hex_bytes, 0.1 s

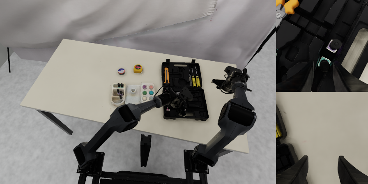R 491 825 513, 18 93 33, 89 -1 -46, 40. L 236 899 432, 38 91 18, 42 0 -91, 25. Camera 962, -1 86 51, 100 2 0

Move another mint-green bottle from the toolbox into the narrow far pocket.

800800800800800800992800800800800800800BEE
